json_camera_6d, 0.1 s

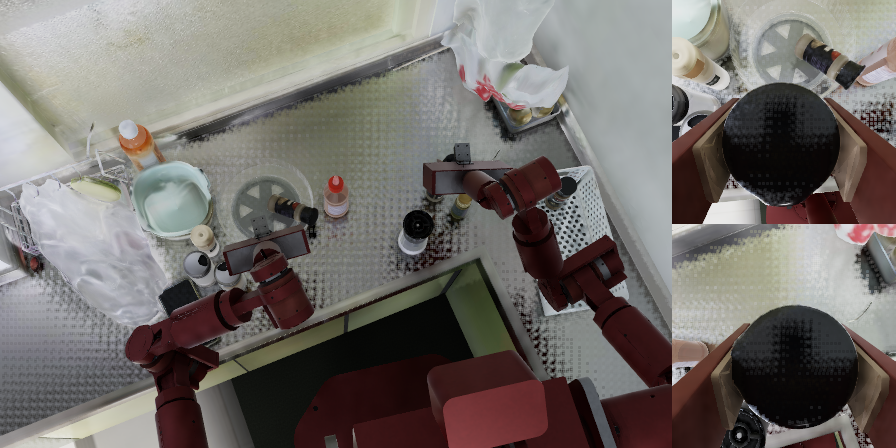R 220 -110 1377, -11 -27 96, 99 -4 10, 38. L -132 32 1354, -12 -12 99, 96 -27 8, 38. Camera 1497, 0 -29 -96
{"right": {"position": [0.220, -0.110, 1.377], "rotation": [-0.014, -0.963, -0.269, 0.994, -0.042, 0.098], "gripper": 0.038}, "left": {"position": [-0.132, 0.032, 1.354], "rotation": [-0.261, -0.954, -0.145, 0.958, -0.274, 0.080], "gripper": 0.038}}

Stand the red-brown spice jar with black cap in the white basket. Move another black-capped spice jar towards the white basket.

{"right": {"position": [0.278, -0.115, 1.377], "rotation": [0.128, -0.956, -0.264, 0.991, 0.117, 0.058], "gripper": 0.000}, "left": {"position": [-0.076, 0.042, 1.360], "rotation": [-0.137, -0.981, -0.138, 0.989, -0.144, 0.040], "gripper": 0.000}}
